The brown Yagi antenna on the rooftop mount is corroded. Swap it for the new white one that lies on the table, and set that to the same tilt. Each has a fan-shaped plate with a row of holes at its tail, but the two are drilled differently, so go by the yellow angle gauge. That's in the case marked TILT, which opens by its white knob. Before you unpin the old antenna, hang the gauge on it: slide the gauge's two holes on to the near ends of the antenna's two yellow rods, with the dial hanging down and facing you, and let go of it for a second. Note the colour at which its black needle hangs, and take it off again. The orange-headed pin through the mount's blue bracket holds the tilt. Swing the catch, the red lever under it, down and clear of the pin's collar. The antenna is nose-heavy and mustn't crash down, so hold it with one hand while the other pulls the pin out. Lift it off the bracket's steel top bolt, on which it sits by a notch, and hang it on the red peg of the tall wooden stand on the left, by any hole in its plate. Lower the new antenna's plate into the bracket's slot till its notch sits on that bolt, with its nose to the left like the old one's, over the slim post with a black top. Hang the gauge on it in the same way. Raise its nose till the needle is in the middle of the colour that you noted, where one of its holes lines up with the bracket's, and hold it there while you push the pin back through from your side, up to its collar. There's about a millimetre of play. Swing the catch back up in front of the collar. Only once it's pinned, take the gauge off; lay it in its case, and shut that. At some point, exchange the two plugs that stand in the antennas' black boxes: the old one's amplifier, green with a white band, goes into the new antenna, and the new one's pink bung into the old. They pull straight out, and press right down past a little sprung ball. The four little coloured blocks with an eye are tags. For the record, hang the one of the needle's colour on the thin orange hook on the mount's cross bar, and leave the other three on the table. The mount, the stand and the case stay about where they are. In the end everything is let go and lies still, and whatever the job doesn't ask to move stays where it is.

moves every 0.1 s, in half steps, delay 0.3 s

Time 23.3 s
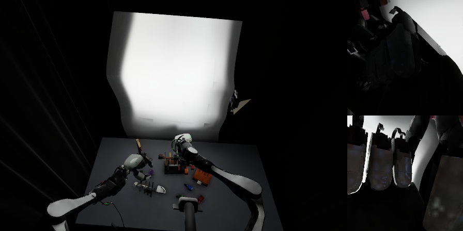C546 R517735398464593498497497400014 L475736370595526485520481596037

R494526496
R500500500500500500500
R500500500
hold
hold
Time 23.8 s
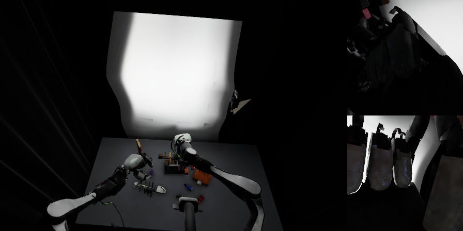C546 R517735399463593501496499400013 L475736370595526485520481596037

hold
hold
R498492496501500484500
R496480494500500470500
R490472495501500458500
R482470495501498458500
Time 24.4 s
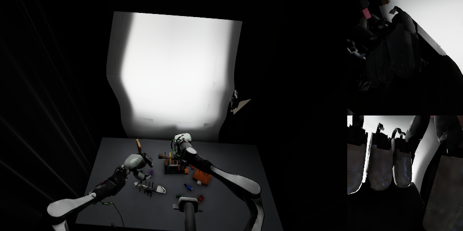C546 R517735399465594500496498400012 L475736370595526485520481596037

R480468495502498474500
R482472495499498490500
R500500500500500500500
R500500500500500500500
hold
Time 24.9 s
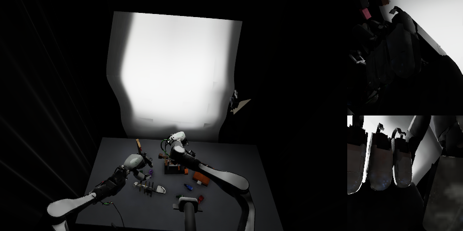C546 R516731397493600499496498400010 L475736370595526485520481596037

R498496498
R496496500
R498496502
R498496502
hold
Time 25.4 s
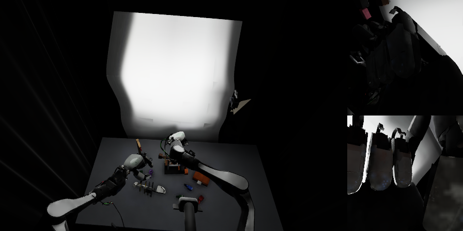C546 R516731397493600498496498400010 L475736370595526485520481596037

hold
R511510489492484507514
R525522478483468513505
R553540460478454532512
R579548452479448544512
R610560436490460555524
R629572427496476562521
R639562420512498557521
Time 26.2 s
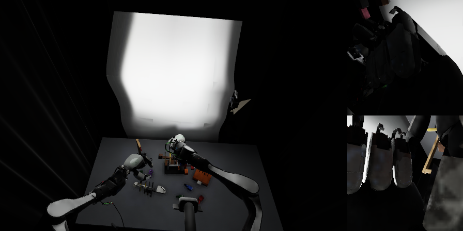C546 R516734391482597484528489404014 L475736370595526485520481596037

R630550418518518557515
R604534438518516531511
R594528441513536519508
R584526442515546513506
R564522445509540507506
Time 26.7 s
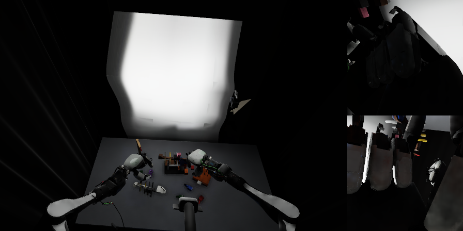C546 R537748376449584481544507411034 L475736370595526485520481596037

R549522454502528498505
R523506478502514498505
R507500491500504500505
R502500496500500500505
R502498500500500500505
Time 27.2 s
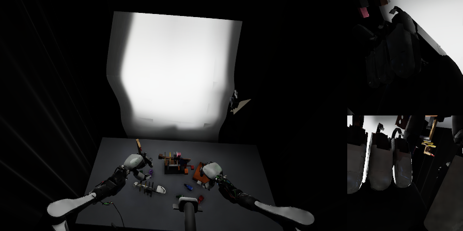C546 R551754365441581503518517403036 L475736370595526485520481596037

R502498500500500500505
R501510510504488500507
R499522520506476500507
R504538528508466495510
R504542532510460493509
R506544534509454491511
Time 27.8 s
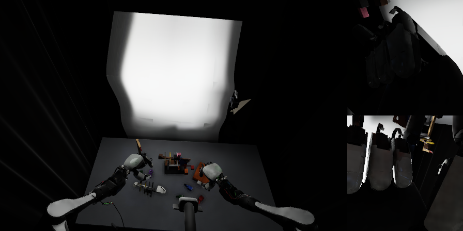C546 R550754365439579501523519405037 L475736370595526485520481596037

R506544534506450494509
R507542538501448492509
R505540540501446488508
R503540540491450485507
R497538536483452481506
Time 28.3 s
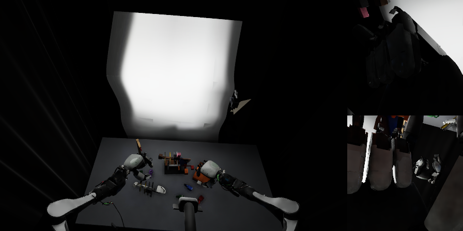C546 R550762369445581481558521421043 L475736370595526485520481596037

R494532534485466481505
R488522529487480485505
R485510517491490493505
R487504509498496498505
R492502503500498502505
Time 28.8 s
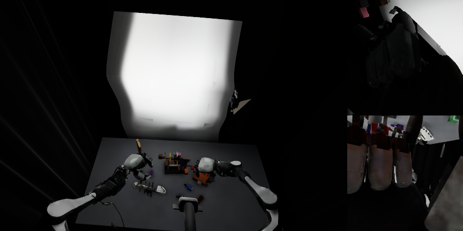C546 R553771375469583454584501445045 L475736370595526485520481596037

R498500500500500500505
R500500500500500500505
R498500500500500500505
R500500500500500500505
R500500500500500500505
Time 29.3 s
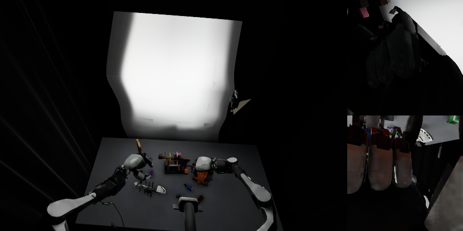C546 R551772376472582450586498449046 L475736370595526485520481596037

R495514490500500500505
R491528481
R490534473
R490534473
R490528479
R491526483
R495516488498500500469
R495508492498498500469
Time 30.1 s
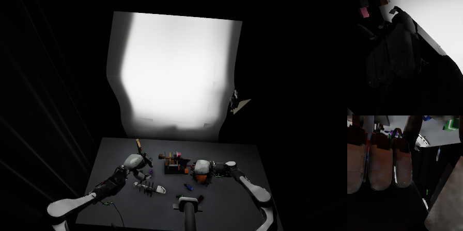C546 R550777373472583451586498448046 L475736370595526485520481596037

R496500498498500500478
R496500500500500500493
R496500498500500500493
R498502498498500500493
hold
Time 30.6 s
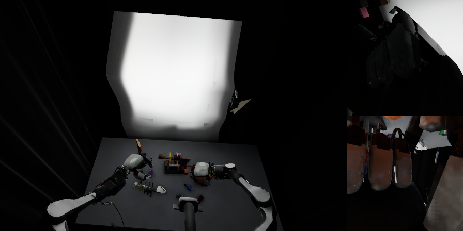C546 R549780371472583451586498448027 L475736370595526485520481596037

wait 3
R502474506508500495490
R509448513516500493490
R514424523521502490490
R518408533524502492490
R525410542527502490490
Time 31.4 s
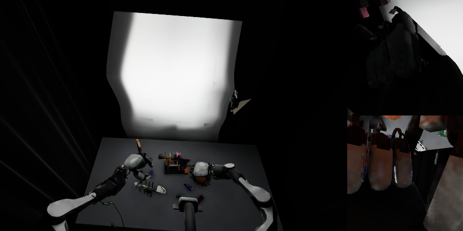C546 R549779372475584452586496449027 L475736370595526485520481596037

R528414548527502490490
R534422560527504490490
R541428567527504490490
R539440571527504488490
R537448574527502488490
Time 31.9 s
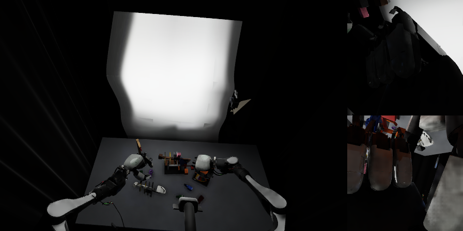C546 R553762379484593468586497449027 L475736370595526485520481596037

R540460577527502490490
R542468579527502490490
R544484579523502488490
R542496577521502488504
R542508577523504488500
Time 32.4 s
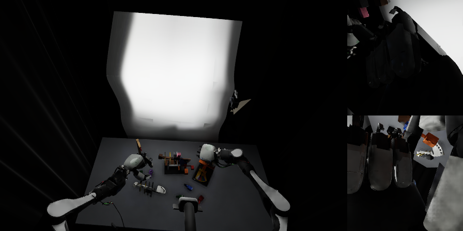C546 R562750395494599489586499449027 L475736370595526485520481596037

R540516575523504488500
R535526568519502491500
R530530560517502491500
R526532548514504493500
R519530539512504495500
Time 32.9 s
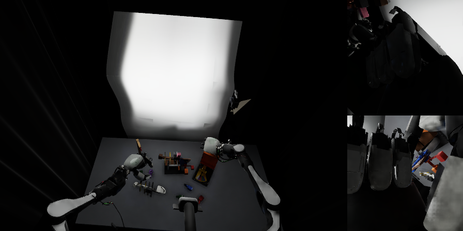C546 R572750413506599510586500449027 L475736370595526485520481596037

R514528531510502495500
R510526525508502495500
R505516514
R498508504
hold
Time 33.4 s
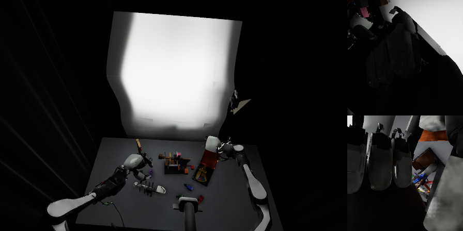C546 R578757423513597522586500449027 L475736370595526485520481596037

hold
R498500502500500502529
R498498502500500502529
R498500500500500502521
R502498500500500500513
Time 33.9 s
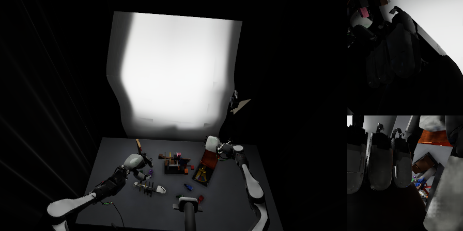C546 R579758424514596523585500448029 L475736370595526485520481596037

R506498500502500500509
R506498500502500500507
R506500500500502500506
R504500500500500498506
R502498500500500500505
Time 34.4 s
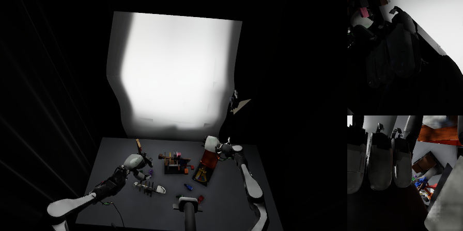C546 R577758424512596523586502448044 L475736370595526485520481596037

R498476496500500500505
R497454492502502500505
R489448481499502508500
R482458467491502515500
R472496450485498517496
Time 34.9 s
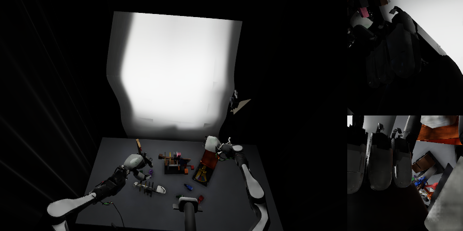C546 R578756423513597522585500448045 L475736370595526485520481596037

R466526440483496517500
R459570431482492507492
R455596427486488497494
R449602429484494497500
R445594434480502503500
